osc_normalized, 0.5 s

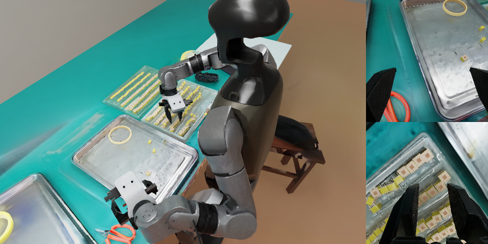R 239 -54 62, -29 22 -93, 61 80 -1, 30. L 165 277 132, 76 -31 -58, -34 -94 5, 82. Camera -101 438 714, 35 -57 -74, -85 -53 0

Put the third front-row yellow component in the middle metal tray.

[-0.011, -0.326, -0.015, -0.008, -0.020, 0.341, 0.26, 0.000, 0.000, 0.000, 0.000, 0.000, 0.000, -1.00]
